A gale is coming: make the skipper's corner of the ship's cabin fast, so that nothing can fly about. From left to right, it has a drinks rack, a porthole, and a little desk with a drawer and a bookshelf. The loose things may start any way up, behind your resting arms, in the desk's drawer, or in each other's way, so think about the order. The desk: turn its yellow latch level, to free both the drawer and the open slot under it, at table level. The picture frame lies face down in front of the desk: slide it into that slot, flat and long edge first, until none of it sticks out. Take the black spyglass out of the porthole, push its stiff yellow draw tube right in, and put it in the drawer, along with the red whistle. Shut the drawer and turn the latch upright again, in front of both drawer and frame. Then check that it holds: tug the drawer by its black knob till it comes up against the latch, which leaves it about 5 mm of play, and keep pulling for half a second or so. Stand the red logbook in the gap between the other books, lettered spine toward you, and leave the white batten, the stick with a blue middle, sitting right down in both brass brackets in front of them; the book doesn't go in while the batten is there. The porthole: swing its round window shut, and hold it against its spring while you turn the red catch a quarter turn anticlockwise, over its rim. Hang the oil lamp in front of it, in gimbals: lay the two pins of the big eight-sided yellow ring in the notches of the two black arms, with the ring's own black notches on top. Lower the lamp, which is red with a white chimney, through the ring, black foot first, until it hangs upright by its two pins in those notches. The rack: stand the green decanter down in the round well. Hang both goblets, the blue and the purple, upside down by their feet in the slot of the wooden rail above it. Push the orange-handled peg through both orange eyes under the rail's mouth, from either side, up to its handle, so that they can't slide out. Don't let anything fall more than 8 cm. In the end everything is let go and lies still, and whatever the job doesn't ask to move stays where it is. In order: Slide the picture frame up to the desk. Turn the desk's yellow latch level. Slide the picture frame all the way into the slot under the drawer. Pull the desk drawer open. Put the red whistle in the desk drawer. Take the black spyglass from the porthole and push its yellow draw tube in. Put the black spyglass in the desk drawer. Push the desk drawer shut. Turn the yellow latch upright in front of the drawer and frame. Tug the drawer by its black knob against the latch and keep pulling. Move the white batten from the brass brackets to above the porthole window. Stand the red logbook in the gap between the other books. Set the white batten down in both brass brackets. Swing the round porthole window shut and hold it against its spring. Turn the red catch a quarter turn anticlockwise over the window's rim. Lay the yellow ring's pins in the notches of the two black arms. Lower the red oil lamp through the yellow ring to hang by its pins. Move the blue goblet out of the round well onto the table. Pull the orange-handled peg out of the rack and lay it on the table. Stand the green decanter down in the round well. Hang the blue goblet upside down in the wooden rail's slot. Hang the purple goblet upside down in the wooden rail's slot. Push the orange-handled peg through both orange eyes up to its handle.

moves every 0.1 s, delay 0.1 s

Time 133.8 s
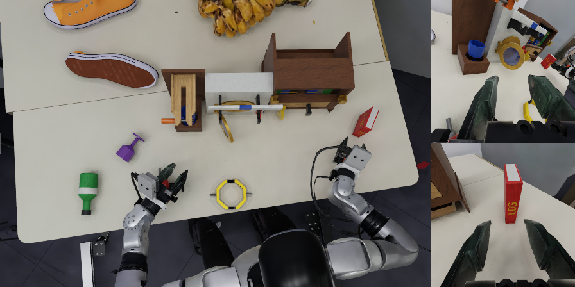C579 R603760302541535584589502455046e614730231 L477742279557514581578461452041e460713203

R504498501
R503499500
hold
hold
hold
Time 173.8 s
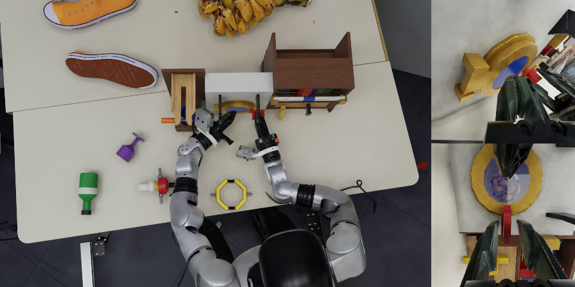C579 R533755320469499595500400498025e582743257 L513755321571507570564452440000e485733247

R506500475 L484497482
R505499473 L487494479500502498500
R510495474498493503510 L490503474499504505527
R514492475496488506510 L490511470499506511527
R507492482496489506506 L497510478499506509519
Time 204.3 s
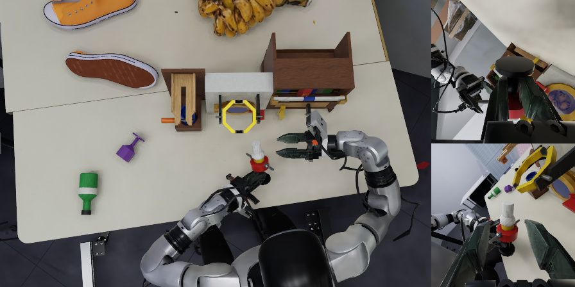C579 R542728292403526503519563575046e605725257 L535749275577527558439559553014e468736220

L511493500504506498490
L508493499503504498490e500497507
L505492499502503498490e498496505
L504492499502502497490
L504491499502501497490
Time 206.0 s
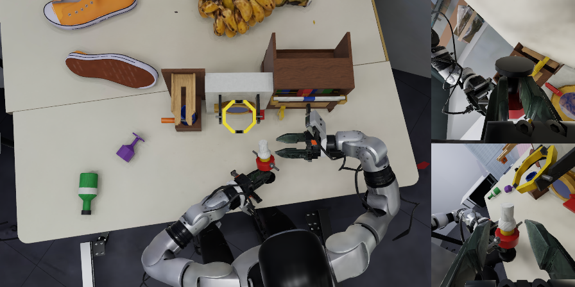C579 R540729292403526503519563576046e604726258 L538748276581524554444558559014e469735223

R484504501
R486503500501499500500
R486501499
R488501500
R492500500
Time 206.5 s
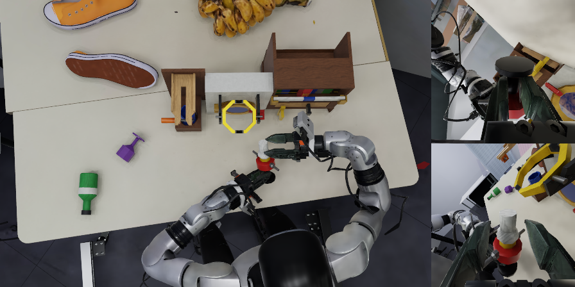C579 R534731292403526503519562576046e601728260 L538748276581524554444558559014e469735223

R493500500
R492500500
R490500500
R491501500
R494500500
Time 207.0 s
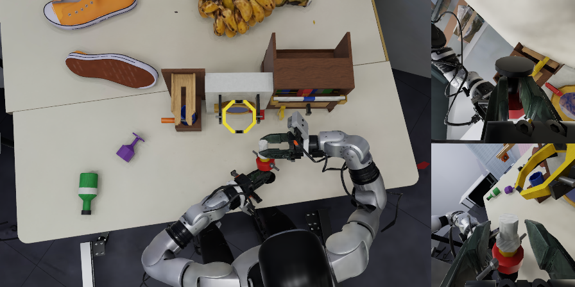C579 R531731292403526502519561577046e599729261 L538748276581524554444558559014e469735223

R496499500
R497499500501500501461
R497499500501500501461
R498499500501499501475
R498499499501499500486
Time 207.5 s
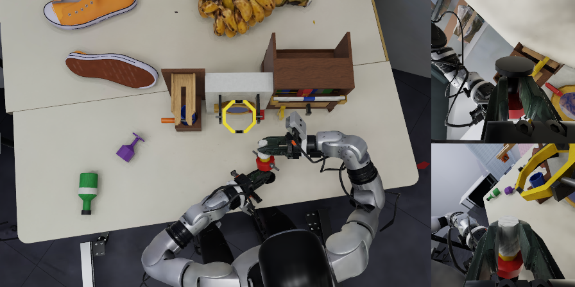C579 R531732292403526503518561577022e598730261 L538748276581524554444558559014e469735223

R498499499500499500486
R499499499500500500486
hold
hold
hold
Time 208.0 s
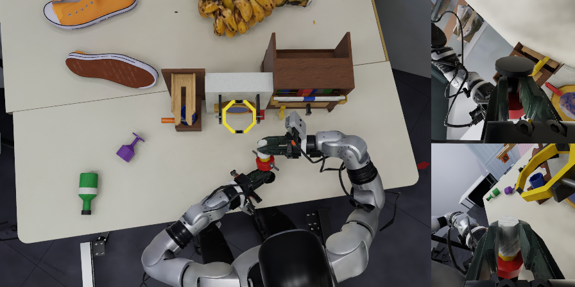C579 R530731292403526503519561577022e598730261 L538748276581524554444558559014e469735223

hold
L500501499500500500518
L500501499500500500518
L500501500500500501514
L498504500
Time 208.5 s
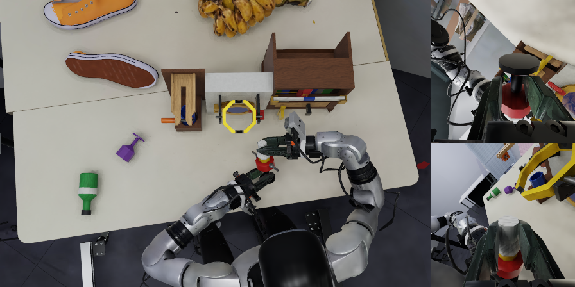C579 R530732292404526503519561577022e598730261 L538747276582522554445558560029e469735223

L498504500
L499503500
L499503500
L490500495
L481497489
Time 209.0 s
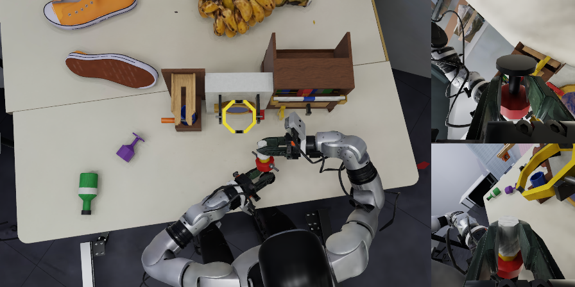C579 R530732292403526502518561577022e598730261 L537748276581524554444557559030e468734222

L476492484
L477488483
L487490489
L496492496
R501488502507502498490 L501494500
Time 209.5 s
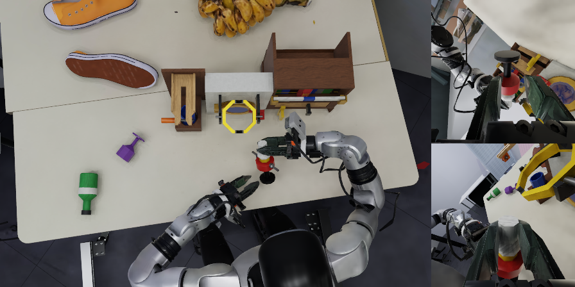C579 R530731292403526503518561577022e598730261 L528746270580525554442556559030e463727215

R502476503514505496490 L500498500
R501467504519507495490
R500463504519507495490
R499463507518509496490
R498463509518511497490
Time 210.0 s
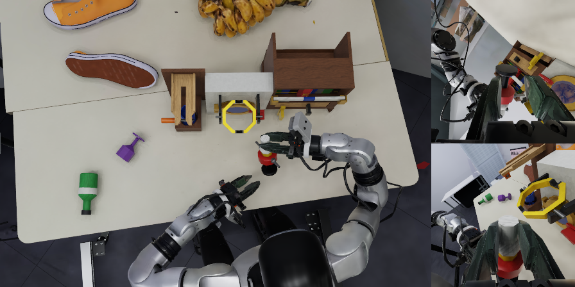C579 R531720294406529517528542586022e599726263 L528745270581524554444557560030e463727215

R497464512517512499490
R496464515517513500490
R494464519516514502490
R492465521515515502490
R488471523514516503490
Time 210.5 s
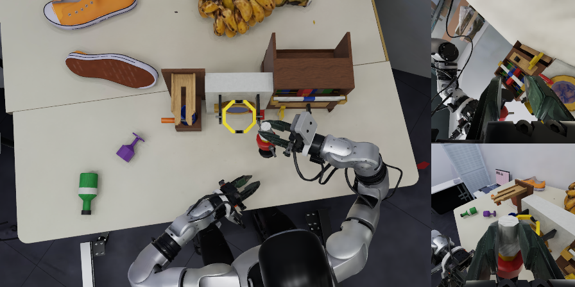C579 R528704299411522540544518588022e596720267 L528745270581524554444557560030e463727215

R486474525514517503490
R491485519510512502490
R492489521509513502490e480503507
R490493521509513502490e478507507
R488491521509513503490
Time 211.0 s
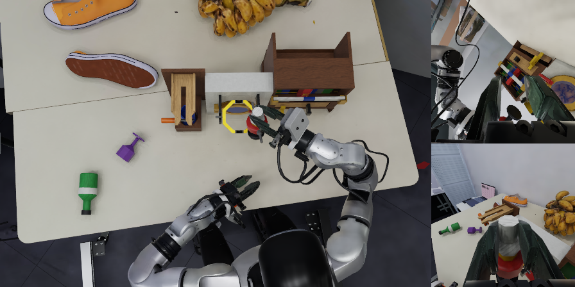C579 R522696305418511556557508582022e589718271 L528745270581524554444557560030e463727215

R493496520509513501490
R493500515507509502490
R494502512506507501490
R496503510505506501490 Le498495502
R496502508504506501490 Le498495502
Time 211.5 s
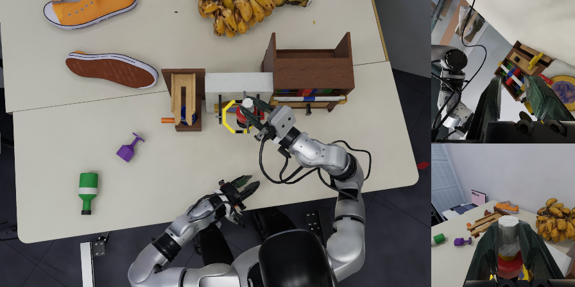C579 R518697311424504565566503575022e583722272 L528745270581524554444557560030e463727215

R496502508504506501490
R496501507504505501490
R497501507504505501490
R499500505503504500490
R500498504502503500490
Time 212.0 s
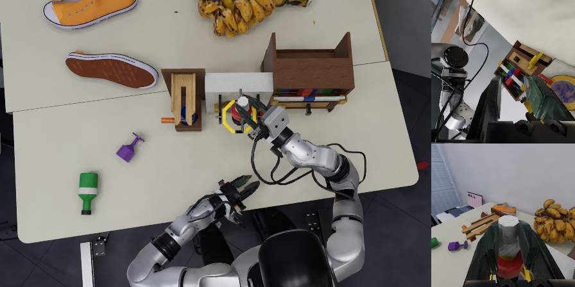C579 R515699312427501568568502573022e581724272 L528745270581524554444557559030e462726215

R501497504502503500490
R501497504502503500490
R501497503502503500490
R501497503502502500490
R501497502
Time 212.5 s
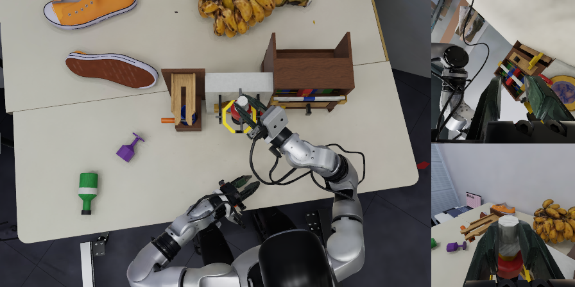C579 R515699313428501569569502572022e581724272 L528745270581524554444557559030e462726215

R500497501
R500498501
hold
hold
hold
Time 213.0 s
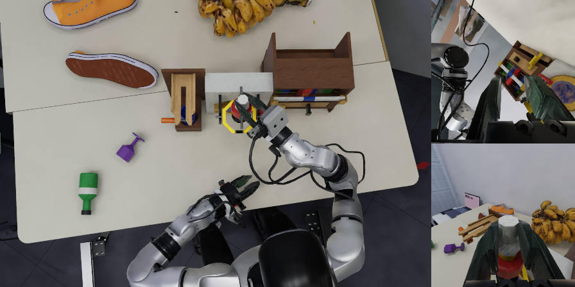C579 R516699313429500570570501571022e581725271 L528745270581524554444557559030e462726215

hold
R500510499501500500490
R500520499502500501490
R500528498
R499527498
R499517497
R499514497
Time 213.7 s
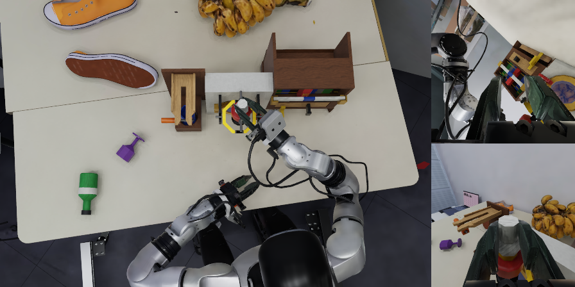C579 R516708314429499571571501571022e583731268 L528745270581524554444557559030e462726215

R498514497
R499515498
R499512498
R500510499
R500510499
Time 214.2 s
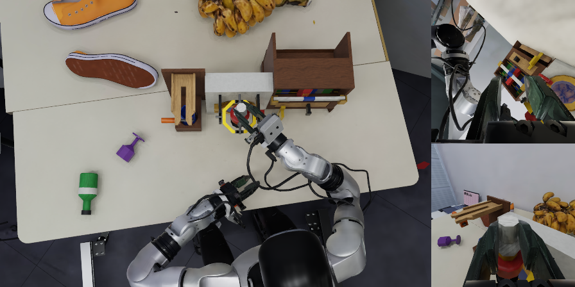C579 R516714313429498570570500571022e584734265 L528745270581524554444557559030e462726215

R500510499
R499510499
R499510499
R499507498
R500504498
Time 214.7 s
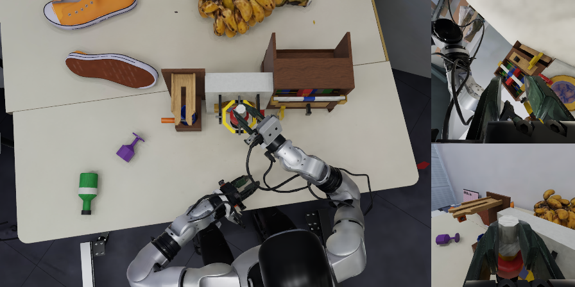C579 R516717313429498570570500571022e585736264 L528745270581524554444557559030e462726215

R500502498
R500502498
R500502498499499500518
R500502498499499500518
R500502498499499500513
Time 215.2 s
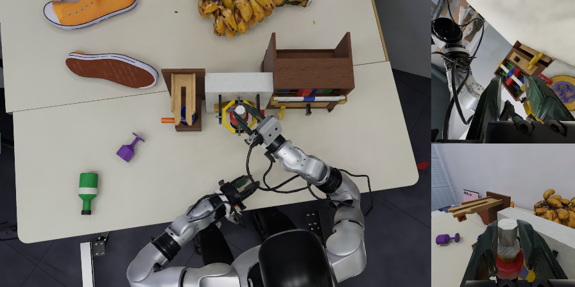C579 R516717313429497570570500571031e585736263 L528745270581524554444557559030e462726215

R500504499
R500504500
R500503500
R500503500
R500502500
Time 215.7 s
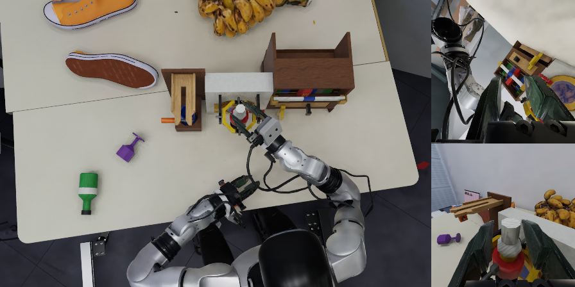C579 R516717313428497570570500572038e585736263 L528745270581524554444557559030e462726215

hold
hold
hold
R507500493 L499500500496496494538
R514500487 L498501500493492488538
R518499481 L497500501490490483524
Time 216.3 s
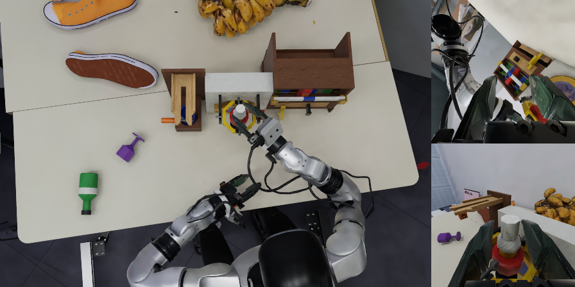C579 R517718312429498570570501571038e587737262 L528745270580522555444561557053e463727214

R518497479 L496499503490489482505
R523499475502500501500 L496499503491491484500
R527502473503501501500 L496498503492492485500
R526502473504501501500 L497498503493494487500
R528499476502503500500 L497499503493494488500
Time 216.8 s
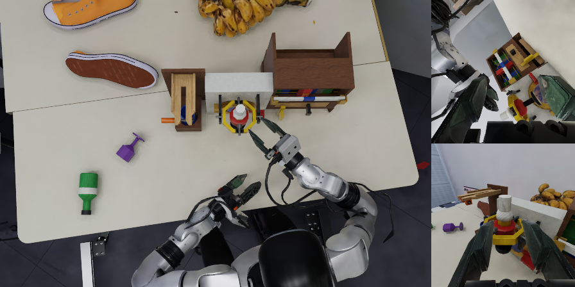C579 R528721303430499571571501570038e597738253 L527745270576512564454580540068e464731210

R531500479499505498500 L497499503493494488500
R534502479496507497500 L496499503493495487500
R523501485497505498500 L497499502495496491500
R524501486497505499500 L497499502495496490500
R529503486495507499500e541419485 L497498503493495487500
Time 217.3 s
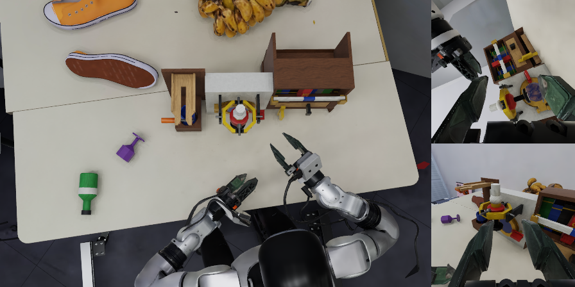C579 R541723294436504577577500564038e609734241 L526745272572506569465589529068e466733209

R528503486495507499500e538396493 L497498503493496487500
R512495491497504505500 L495499504492495486500
R503491497498503511500 L494499505491494483500
R501497499499501505500 L493498507490494480500
L492498508489494480500
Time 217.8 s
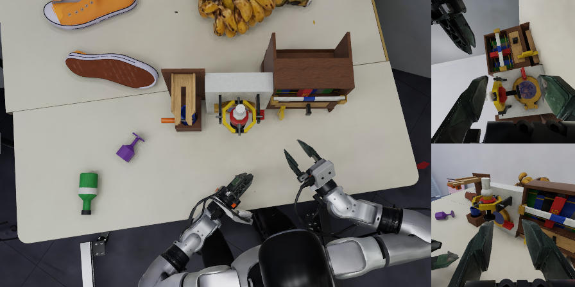C579 R549723291442508581581501559038e619709239 L524744274567498574484597517068e468735207

R500502499 L492498508489495480500
R500502499 L491498508489495480500
L490499509489495479500
L490499509489495479500
L489499510490495479500
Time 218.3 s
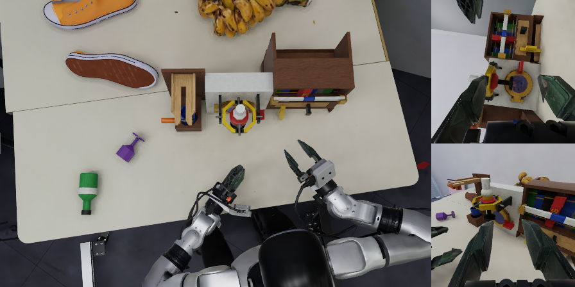C579 R550724291442508581581502558038e619708239 L519743278559492581513599501068e469738207

L488499511490496479500
L486500512490496478500
L485500513491496478500
L484500514491495478500
L483501515491495478500
